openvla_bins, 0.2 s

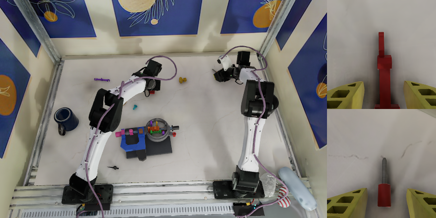R 303 -196 1232, -41 -14 90, 80 -53 28, 40. L -61 -129 1187, 5 -6 100, 100 5 -5, 41. Camera 977, -1 -51 -86

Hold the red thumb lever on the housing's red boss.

128 128 128 128 128 128 111 129 129 133 129 128 128 114
